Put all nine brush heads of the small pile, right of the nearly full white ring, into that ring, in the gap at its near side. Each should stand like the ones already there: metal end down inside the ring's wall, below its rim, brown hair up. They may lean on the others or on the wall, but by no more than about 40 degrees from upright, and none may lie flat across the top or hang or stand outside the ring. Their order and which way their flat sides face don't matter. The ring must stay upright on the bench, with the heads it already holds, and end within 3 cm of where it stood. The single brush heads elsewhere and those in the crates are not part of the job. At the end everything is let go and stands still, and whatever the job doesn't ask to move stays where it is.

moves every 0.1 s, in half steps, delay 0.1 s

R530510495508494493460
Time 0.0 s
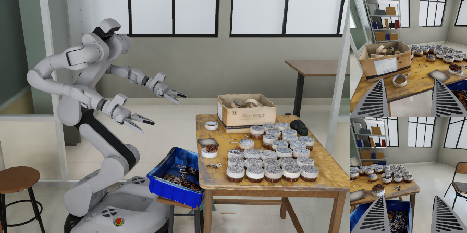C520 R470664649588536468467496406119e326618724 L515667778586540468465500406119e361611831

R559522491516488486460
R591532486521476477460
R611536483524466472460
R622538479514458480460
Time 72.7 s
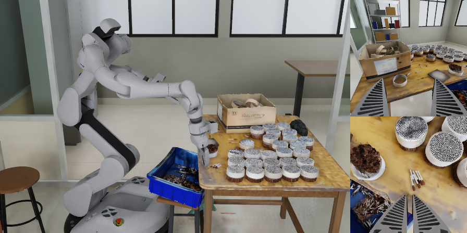C520 R539709643518598509545500411013e446615642 L515667778586540468465500406119e361611831

R497492486493502509500
R504492494
R500496494
R499498492
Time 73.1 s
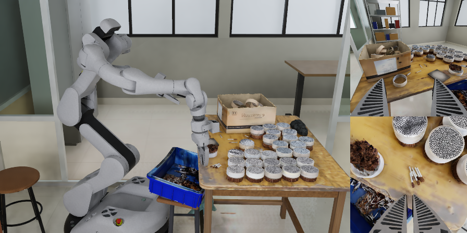C520 R538708642512599506544500410013e451612645 L515667778586540468465500406119e361611831

R500498494
R501498491
R500498494
hold
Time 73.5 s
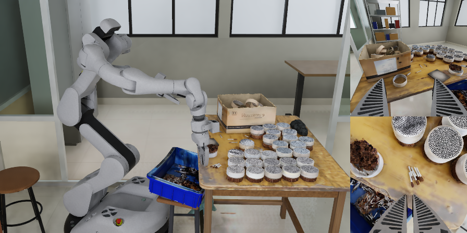C520 R538708641512599505544500410013e451612645 L515667778586540468465500406119e361611831

hold
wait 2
R509498501503490497500
R518498502505480492500
R524494502506476487500
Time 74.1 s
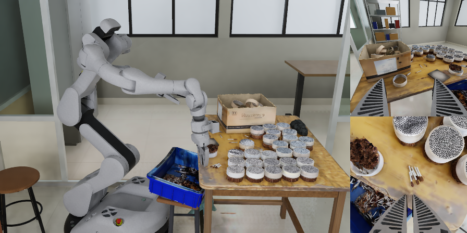C520 R539708641513599507550500413013e450612643 L515667778586540468465500406119e361611831

R520496501508476486500
R518498502509476488500
R518502502507476489500
R513502501504488494500
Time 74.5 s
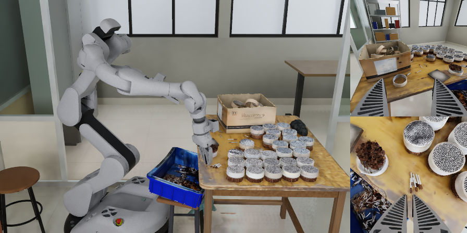C520 R543707642519597514562499422013e446612640 L515667778586540468465500406119e361611831

R504502499
R501504502
R500504504
R500502504
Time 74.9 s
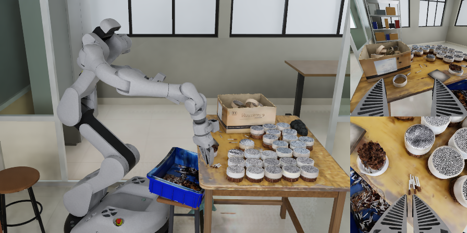C520 R544707641520597516564499423013e446612639 L515667778586540468465500406119e361611831

R499502503
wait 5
R509504512
R519508523
R521508522
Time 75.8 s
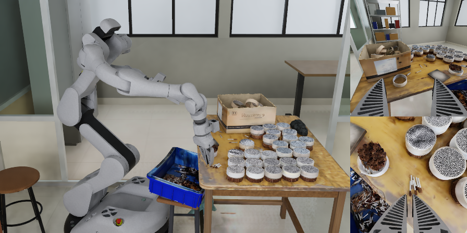C520 R545708644520597516564499423013e447612641 L515667778586540468465500406119e361611831

R518508515
R510508503
R504508499
R500508496
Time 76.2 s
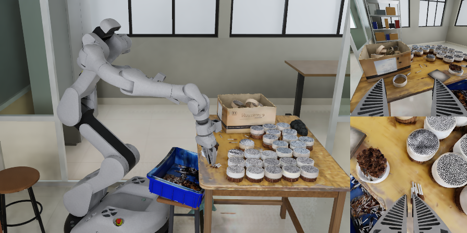C520 R547709646520597517565500424013e449613644 L515667778586540468465500406119e361611831

R500508496
R502506495
R502504495
R500504496
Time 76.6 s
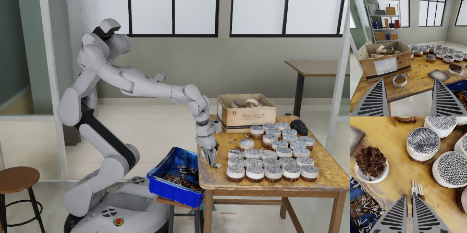C520 R547710646520597517565500424013e449613644 L515667778586540468465500406119e361611831

R500504496
R500504496
R500504496
R500502496
R500502496
R499502496
R499502496
R499502496
R499502496
R499502496
R499502496
R499502496
R499502496
R499502496
R499504496500500500486
R499504496500500500486
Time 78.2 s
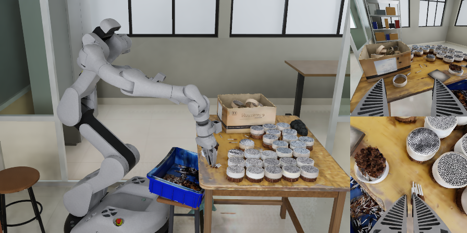C520 R548710646520596516565499424007e449613644 L515667778586540468465500406119e361611831

R499504496
R499504496
R499504496
R499502496
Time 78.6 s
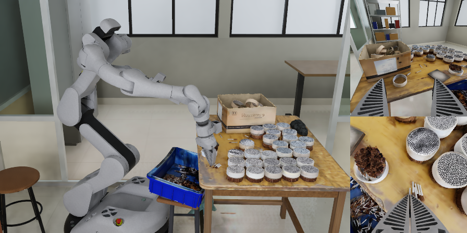C520 R548710646521596517565500424000e449614644 L515667778586540468465500406119e361611831

R499502496
R499504496
R499504496
R499502496
R499502496
R499502496
R499504496
R499504496
R499502496
R499502496
R497502497
R500502500498500501514
R501500502498500501511
R498500501498500501509
R495500504
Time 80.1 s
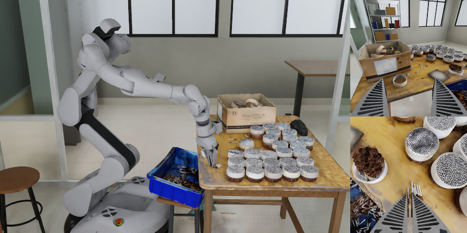C520 R548710645521597516565498424008e450613644 L515667778586540468465500406119e361611831

R494500502
R494500500499500503500
R494500500498500505500
R496500500496500506500
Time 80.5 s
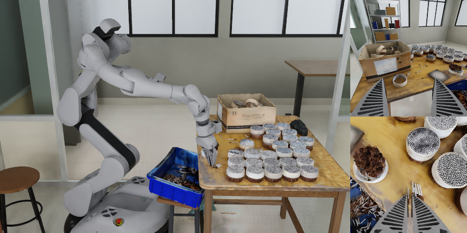C520 R548710646520597515565498424009e450613645 L515667778586540468465500406119e361611831

R497502499
hold
R497502499
R497502499
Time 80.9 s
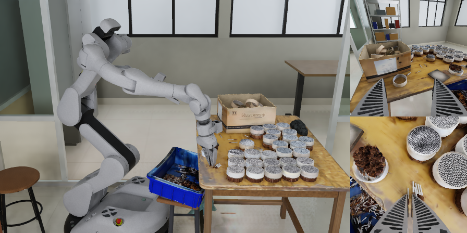C520 R548710646518597514565498424009e451613646 L515667778586540468465500406119e361611831

R497502499
R497502499
R497502499
R497502499
R497502499
R497502499
R497502499
R497502499
R497502499
R497502499
R497502499
R495502498
R495502498
R490502495
R485502493
R482502492
R483502494
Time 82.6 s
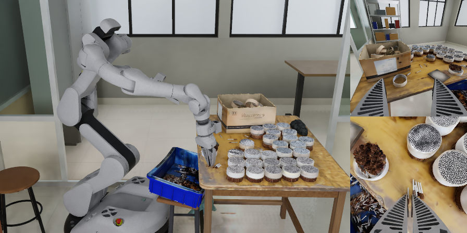C520 R546710645518597513566498425009e450613644 L515667778586540468465500406119e361611831

R488500496
R494498500
R497492503
R500486504
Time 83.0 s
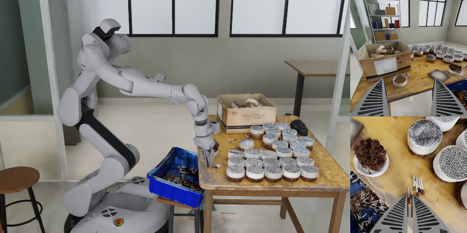C520 R544711643518598513565498424009e448613643 L515667778586540468465500406119e361611831

R497486503501506502505
R492486503498508505505
R492486503496510506500
R493486505496510506500
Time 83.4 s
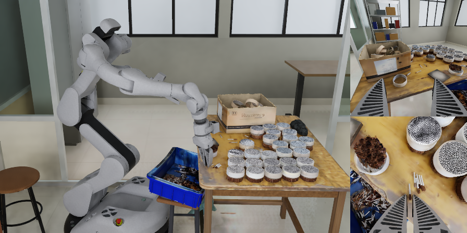C520 R542709643515598510562499421013e449612643 L515667778586540468465500406119e361611831

R498490505498506505500
R503492508
R506492504
R504494500
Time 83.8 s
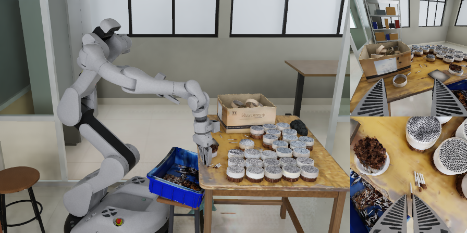C520 R541709643513599508560499420013e451611644 L515667778586540468465500406119e361611831

R503494501
R503494501
R503496501
R503498501
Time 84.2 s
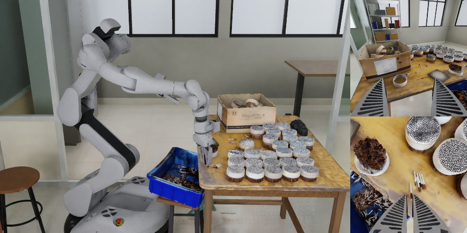C520 R541708643513599508560499420013e451611645 L515667778586540468465500406119e361611831

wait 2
R513502506500486500500
R524504508500474500500
R523502504497482499500
R513502501499494498500
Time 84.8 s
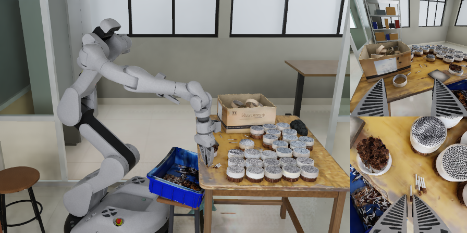C520 R543709644511599510567500426013e453611647 L515667778586540468465500406119e361611831

R503506497
R500510496
R497510499
R497510499
